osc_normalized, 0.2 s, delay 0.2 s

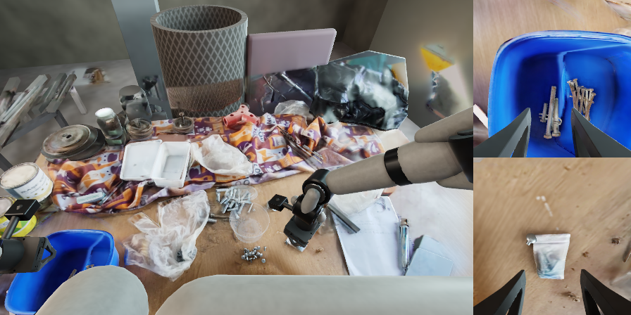R 379 -122 41, 1 0 -100, 74 -67 1, 49. L 281 507 148, 38 2 -93, 3 -100 0, 36. Base. Camera 65 60 691, 70 0 -71, 0 -100 0

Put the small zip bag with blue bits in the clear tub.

[0.013, -0.012, -0.008, -0.001, -0.007, -0.010, -0.08, 0.002, -0.002, 0.001, 0.000, 0.000, 0.000, 0.18, 0.000, 0.000, 0.000]
